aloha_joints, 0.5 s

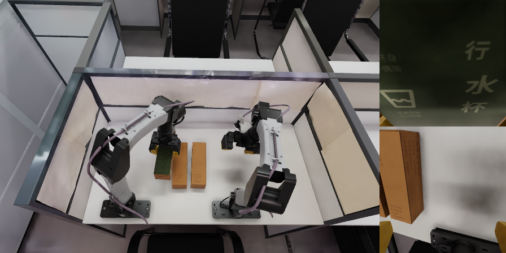R joints -12 77 67 -83 -18 -12, 207 -222 171, 2 31 -95, 0 -95 -31, 93. L joints -34 99 83 -88 7 -29, 200 69 146, -25 4 -97, -7 -100 -2, 65. Camera -172 -13 931, 54 -2 -84, 0 -100 3
[-0.599, 1.724, 1.444, -1.534, 0.116, -0.513, 0.70, -0.212, 1.339, 1.177, -1.456, -0.308, -0.214, 0.99]

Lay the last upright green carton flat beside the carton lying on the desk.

[-0.770, 1.863, 1.610, -1.525, 0.169, -0.718, 0.66, -0.212, 1.339, 1.177, -1.456, -0.308, -0.214, 1.00]
